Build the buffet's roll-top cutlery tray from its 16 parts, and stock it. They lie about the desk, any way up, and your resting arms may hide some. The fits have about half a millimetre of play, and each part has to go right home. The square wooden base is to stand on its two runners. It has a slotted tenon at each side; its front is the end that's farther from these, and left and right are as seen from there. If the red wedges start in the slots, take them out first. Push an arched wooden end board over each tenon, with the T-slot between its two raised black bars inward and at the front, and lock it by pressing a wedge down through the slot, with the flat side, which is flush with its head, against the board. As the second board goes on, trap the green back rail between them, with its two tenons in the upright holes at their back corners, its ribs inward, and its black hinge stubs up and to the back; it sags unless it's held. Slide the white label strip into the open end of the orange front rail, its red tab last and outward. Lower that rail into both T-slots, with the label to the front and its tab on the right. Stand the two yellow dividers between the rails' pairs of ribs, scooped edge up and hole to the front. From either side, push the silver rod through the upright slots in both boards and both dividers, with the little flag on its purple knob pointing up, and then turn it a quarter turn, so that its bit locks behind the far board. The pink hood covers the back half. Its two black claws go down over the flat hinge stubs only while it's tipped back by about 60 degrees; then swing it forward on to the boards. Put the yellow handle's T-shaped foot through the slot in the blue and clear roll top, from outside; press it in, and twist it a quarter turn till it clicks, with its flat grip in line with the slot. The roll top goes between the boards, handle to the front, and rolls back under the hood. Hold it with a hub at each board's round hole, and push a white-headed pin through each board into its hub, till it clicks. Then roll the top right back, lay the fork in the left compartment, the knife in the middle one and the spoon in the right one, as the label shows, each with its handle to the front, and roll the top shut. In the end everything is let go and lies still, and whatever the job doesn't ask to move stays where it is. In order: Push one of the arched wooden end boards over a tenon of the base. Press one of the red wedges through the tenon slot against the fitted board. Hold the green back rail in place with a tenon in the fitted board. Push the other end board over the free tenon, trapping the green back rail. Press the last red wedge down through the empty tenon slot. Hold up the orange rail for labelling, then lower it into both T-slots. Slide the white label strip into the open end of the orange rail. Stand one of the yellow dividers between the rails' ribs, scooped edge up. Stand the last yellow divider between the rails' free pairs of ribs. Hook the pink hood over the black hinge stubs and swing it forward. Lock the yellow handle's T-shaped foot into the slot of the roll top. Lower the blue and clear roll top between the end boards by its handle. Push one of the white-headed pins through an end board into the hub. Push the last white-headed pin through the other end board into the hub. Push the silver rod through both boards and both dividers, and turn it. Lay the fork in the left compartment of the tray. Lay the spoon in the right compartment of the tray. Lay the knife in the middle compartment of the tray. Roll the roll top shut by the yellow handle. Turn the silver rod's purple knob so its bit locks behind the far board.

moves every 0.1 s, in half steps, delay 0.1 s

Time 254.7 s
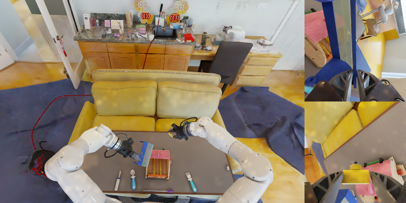C547 R536745397447580529569561461044e609662309 L488748351578555472539421453005e416658312

R487490489498494498490 L514494497498496494496
R492492490498496498490 L512494499498496494496
R491492488498496498490 L510496500498496496496
R490492490498496498490 L510498500498496496496
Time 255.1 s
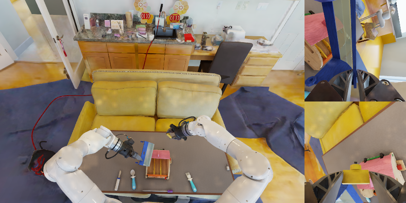C547 R534744394447581525572559462044e606658309 L490747351581552474538419456005e415659312

R488492491498496498490 L510496500498498496496
R488490493498496500490 L510498500498498496496
R494492496 L508496500e492510498
R498496502e490488500 L504498500e492508496
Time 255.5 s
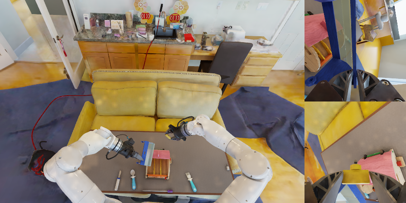C547 R532743392447582522573558463044e605657309 L491747351583550475537417458005e415660312

R500496502e490488500
R500496502
hold
hold
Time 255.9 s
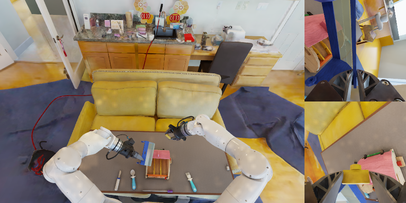C547 R532743392447582522573558463044e604656309 L492747351583550475537417458005e414661312

hold
R481488481496490498490
R462478458492482494490
R454470452492478494490
R456470450490478494490
R458472452490480494490
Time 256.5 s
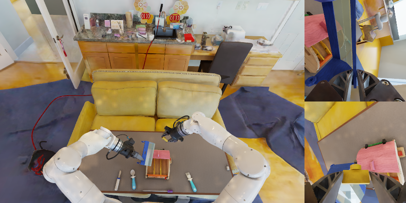C547 R525739383447584510579553469044e600653310 L492747351583550475537417458005e414661312

R456470454492480494490
R456472452492478494490
R456472452490478494490e477498515
R456472452490480494490e479504517
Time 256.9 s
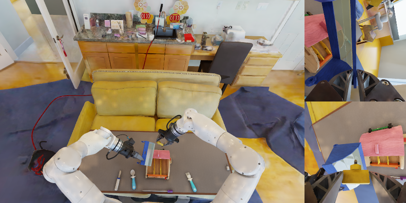C547 R516733372451587496585547478044e593649312 L492747351583550475537417458005e414661312

R452474450490480496490
R452478452490478496490
R460482460492482494490
R471488473494488496490e487514519
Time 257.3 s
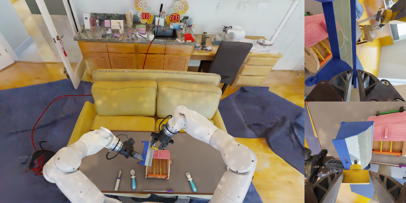C547 R507729362455588482589543488044e587649315 L492747351583550475537417458005e414661312

R475500485496488498490e493530526
R473512489494490500490
R474514491494490498490
R480512493496492498490
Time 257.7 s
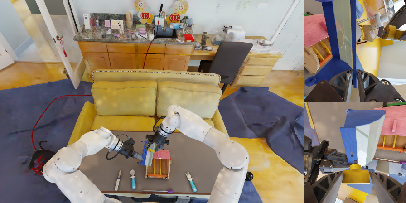C547 R502729358459588475591541494044e584652320 L492747351583550475537417458005e414661312

R486510497496494498490e495530522
R488508497496494498490e501534522
R486506497
R486506497498496500490
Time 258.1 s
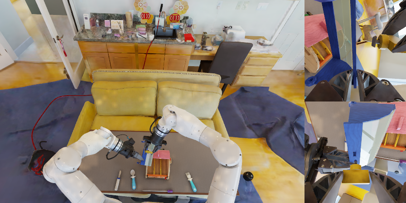C547 R499731357462588471592539497044e581656324 L492747351583550475537417458005e414661312

R486508495498494498490
R490506496
R496502500e502514506
Re506514506
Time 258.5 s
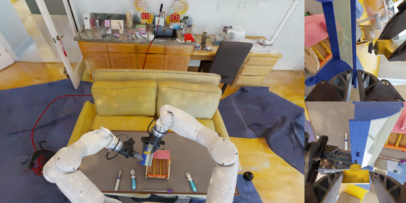C547 R497732356463588469592538499044e579657325 L492747351583550475537417458005e414661312

hold
hold
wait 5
R502504500496500500490
R502508502494498502490
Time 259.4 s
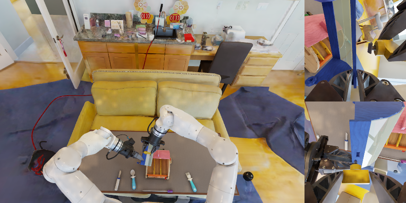C547 R497732356463587468592539499044e579659326 L492747351583550475537417458005e414661312

R502512502494496502490
R502512500494498500490
R498512500
R496512502
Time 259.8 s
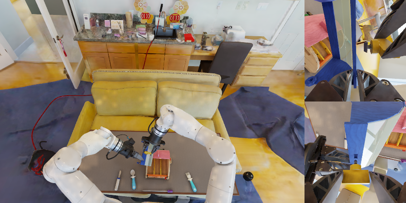C547 R497734357463586465592539498044e578661327 L492747351583550475537417458005e414661312

R496508502
R498504500
hold
hold
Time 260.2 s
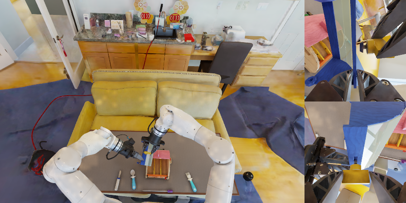C547 R497735357463586465592539498044e578662328 L492747351583550475537417458005e414661312

R498504498
R496506498498498500490
R496506500
R496506502
R498508502
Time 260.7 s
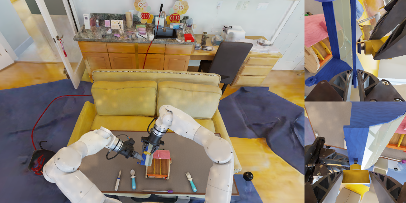C547 R496736358463585464592539499044e577663328 L492747351583550475537417458005e414661312

R498508502
R496508502
R494508502
R496508502e500516506
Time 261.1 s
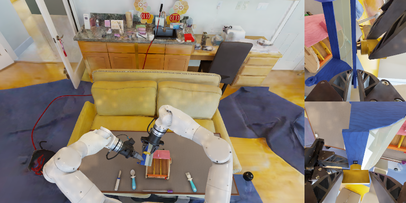C547 R496737358463585464592539499044e576664329 L492747351583550475537417458005e414661312

R496508504e502516506
R496508502
R496508504
R498504502
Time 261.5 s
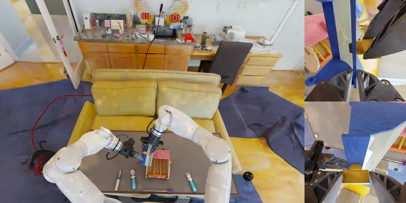C547 R495739359463585464592539498044e576666330 L492747351583550475537417458005e414661312

hold
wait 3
R498502500496512506490
R498504500491524512490
R500504500487530517490
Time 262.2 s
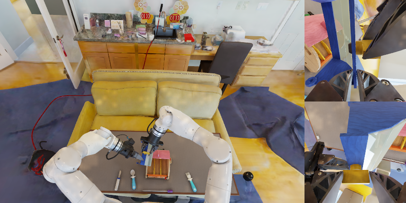C547 R495739359458584464590542493044e578667329 L491747352583550475537417458005e414661312

R500502500487530517490
R500502500485530517490
R500502500485532515490e559532483
R500502500487532515490e561534481
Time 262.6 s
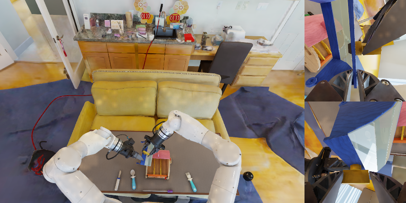C547 R494739359441574467581550469044e590670327 L491747352583550475537417458005e414661312

R500502500487530517490
R500502500487530517490
R500502500487530515490
R500502498487532515490
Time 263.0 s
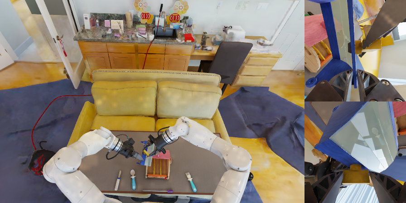C547 R494739360427564476565555448044e601676322 L491747352583550475537417458005e414661312

R500504498487532517490
R500504498485530517490
R500504498485530517490
R500504498485530515490
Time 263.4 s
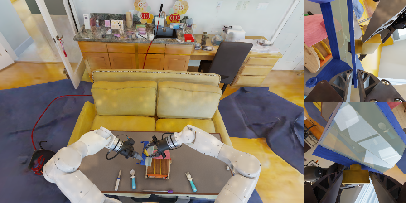C547 R494739360416553488545556430044e610679315 L491747351583550475537417458005e414661312

R500504496485530515490
R500504496487530517490
R500504496487530517490
R500504496485530515490
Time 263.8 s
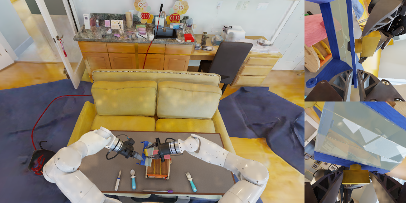C547 R494739360409542503522553418044e617684309 L492747351583550475537417458005e414661312

R500504496485530515490
R500504494485530515490
R500506494485530515490e523530467
R500506494485530517490e519532471
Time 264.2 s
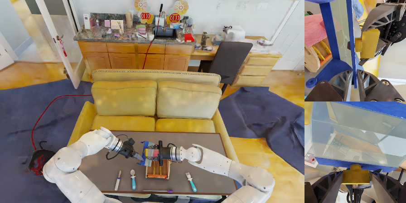C547 R495738361408533520497545411044e622688302 L492747351583550475537417458005e414661312

R500504494485530517490
R498504494490518508490
R498506492496504502490
R498506494
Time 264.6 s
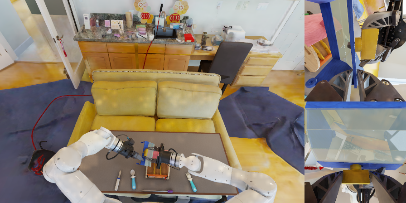C547 R495738361409526533479538410044e625692298 L492747351583550474537417458005e414661312

R500506494
R500506494
R498506494
R498506494
R498506494
R498506494
R498506494
R498506494
R498506494
R498506494
R498506492496498498490
R498508490494498498490
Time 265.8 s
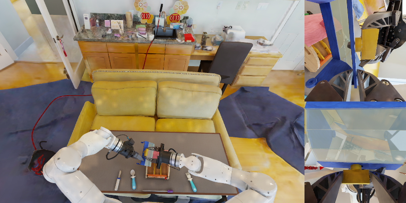C547 R495738361409526533479538410044e625692298 L492747351583550474537417458005e414661312

R498508490494496498490
R497508488494496498490
R498508492
R498508494
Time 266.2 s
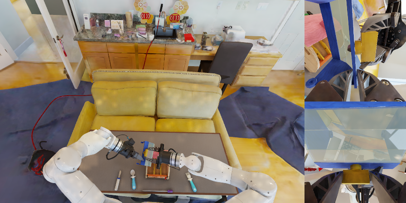C547 R494739360409527531480535409044e625692298 L492747351583550474537417458005e414661312

R498508494
R498508494
R500508494
R500508492
R500508492
R500508494
R498508494
R498508492
R500508492
R500508492
R500508492
R500508492
R500508492
R500508492498498500514
R500508492498498500514
R498508492498498498512
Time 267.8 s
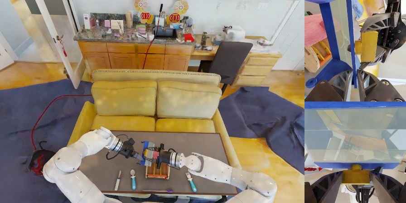C547 R494739360409527530480535409050e624692298 L492746351583549475536417458005e414661312

R498500498 L494510498
L494508498
L496506498
L496506498
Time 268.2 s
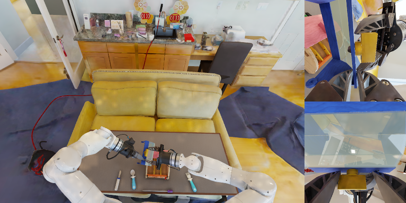C547 R494740359409528530481535408056e624691298 L492746351583549475536417458005e414661311

R502494494492498490500 L500500492490494496496
R504490490483494481500 L503496484482490493496
R501482488481492479500 L505492482480488491496
R502482490481490477500 L505490482480488491496
R502482492481490477500 L507490482480488491496
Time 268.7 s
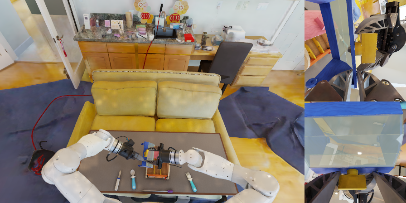C547 R495739357413544521489524404057e623686300 L493744349587542475534411470005e412662311

R504482494481490477500 L507490484480488491496
R504484494481490477500 L505490482480488491496
R502484494483490477500 L505490484480488491496
R502484496483488477500 L505490484480490491496
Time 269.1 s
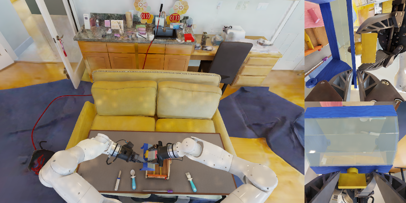C547 R496737355421561507499510401057e619679305 L495741346592532477529405486005e410663309

R504484496481488477500 L505488484480490491496
R502488502489494486500 L504494490486492495496e504494500
R500492504 L500502494e506490502
L498504496
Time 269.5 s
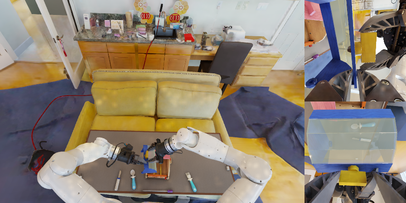C547 R497735354429571495507500400057e612672311 L496739343595525480525403498005e409664308

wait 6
R494502502
R490504504
R492504506
R496502504
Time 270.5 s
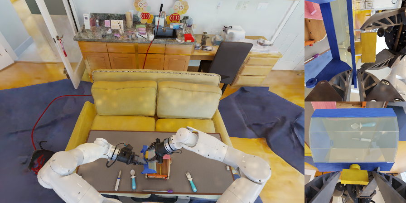C547 R496735354430571495506500400057e612672311 L496739343595525480525403498005e410663308

R498500502502498500460
R498500500502498500460
R498500500500500500460
R498500500500500500460
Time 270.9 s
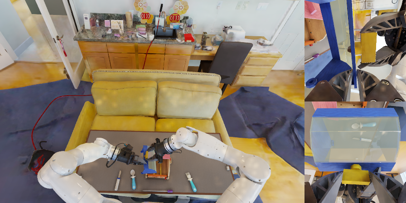C547 R496735354430571495507500400044e611672312 L496739343595525480525403498005e410663308

R498500502500500500460
hold
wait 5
L500500500500500500514
L500500500500500500511
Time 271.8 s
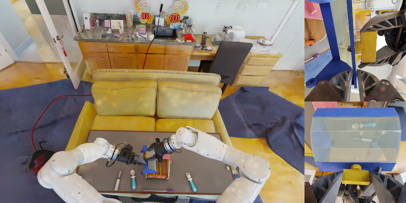C547 R496735354430571495507500400044e611672312 L496739343595525480525403498006e410663308

L500500500500500502507
hold
hold
hold
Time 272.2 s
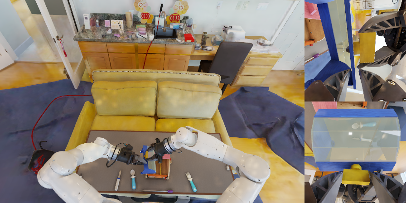C547 R495735354430571495507500400044e611672312 L496739343595525480526403498015e410663308

L486498503
L474494505
L451488514
L435484517
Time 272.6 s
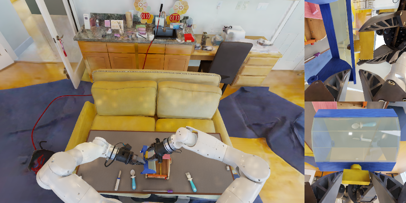C547 R495735354430571495507500400044e611672312 L493738343594526479526403498015e409663307

L455490516
R501508484510486494490 L484520507509492512521
R501516470518474489490 L500544496515488525521
R498516462517470487490 L476544493515486527512e504456462
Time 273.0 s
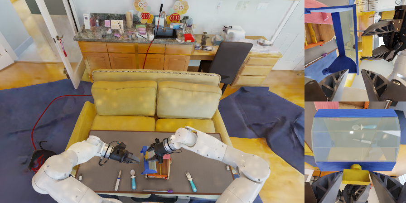C547 R496736353432573494513505401044e611671312 L486740345593533484532406495029e407661303

R502514466517474487490 L450538498513486525500e506458466
R503510476514480491490 L452532502509490520500
R503510476512480491490 L452530502507490520500
R505514474514478489490 L442536505509488524500
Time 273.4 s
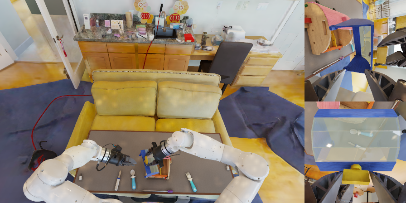C547 R496739347439579492531514406044e608668313 L478747345587549495548413491035e408654296

R505512476512480489490 L448532504509488520500
R507512478512480489490 L446530504509488520500
R509512476514478489490 L440534505509488522500
R509512476512478489490 L442532505509488520500
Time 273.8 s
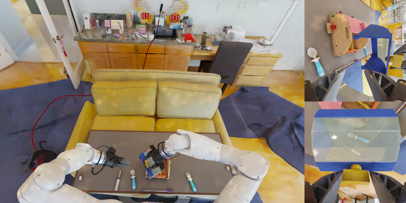C547 R497741342446583490546520413044e606665314 L466754347578562506562422490035e409650291

R509512478512480489490 L444530501507488520500
R511512479514478489490 L438532501507488522500
R511510479512478489490 L438532503507488520500
R513512481512480489490 L438530501507486520500
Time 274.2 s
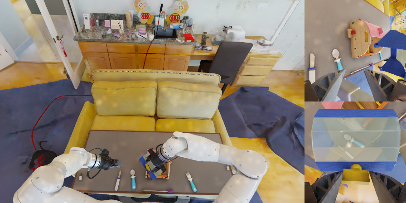C547 R498743338453588490560524424044e604663314 L454761347567572516574433492035e410646287

R515512481512478489490 L436532499507486522500
R515512481512478489490 L436532497505486520500
R515512483512480489490 L436530497505486520500e514486501
R515512483511480487490 L434530497505486520500e514486503
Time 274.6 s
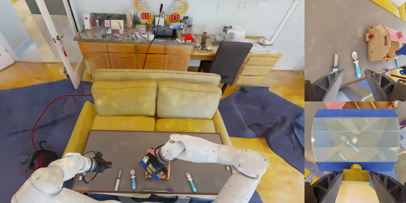C547 R501746335461592491573525436044e602660314 L441767348554580526583445496035e412644285

R517512483511478487490 L434532493505486520500
R517512487511478487490e492494502 L434534491503484520500
R519512487511480487490 L434532491503484520500
R515510485512480489490 L434530491505486520500
